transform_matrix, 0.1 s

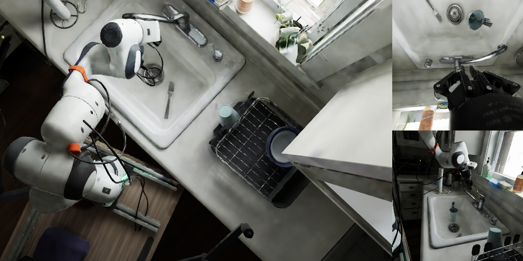R 591 30 410, 42 -6 -91, 29 95 7, 22. Camera 274 -294 1629, 3 2 -100, 42 -91 0
matrix: -0.861 0.293 0.416 0.591 0.294 0.954 -0.064 0.030 -0.416 0.067 -0.907 0.410; gripper: 0.022

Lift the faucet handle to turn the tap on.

matrix: -0.797 0.478 0.369 0.627 0.439 0.878 -0.189 0.029 -0.414 0.012 -0.910 0.402
